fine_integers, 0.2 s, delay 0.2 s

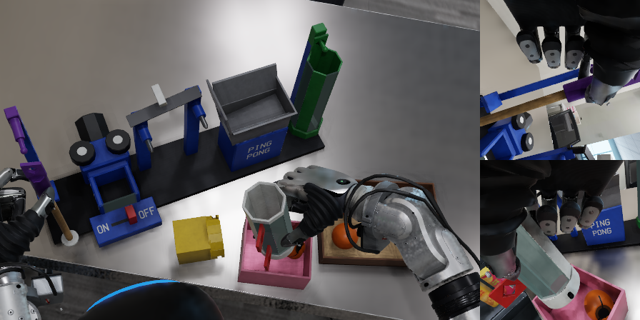R 227 -195 141, -25 73 -63, -97 -22 13, 46, tips 8 -74 140, 8 -138 138, 15 -88 86, 26 -93 78, 38 -100 70. L 335 68 212, 47 -88 1, 88 47 -4, 17, tips 7 88 129, 7 121 128, 11 95 81, 26 99 78, 41 103 69. Camera 2 12 865, 40 -24 -89, -34 -94 9
22750,-19497,14059,-19030,16217,10149,4606,794,-7407,13957,774,-13820,13752,1495,-8779,8571,2623,-9252,7789,3795,-9994,6970,33540,6833,21200,8073,14120,-8762,1695,689,8817,12901,671,12124,12813,1114,9511,8125,2607,9898,7754,4052,10267,6866

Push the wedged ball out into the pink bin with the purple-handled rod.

22745,-19482,14062,-19015,16218,10144,0,794,-7408,13957,795,-13766,13750,1493,-8780,8565,2626,-9250,7796,3795,-9994,6969,34162,7695,19813,7924,14213,-8232,0,679,8787,12911,672,12124,12813,1113,9511,8123,2607,9898,7754,4052,10268,6865
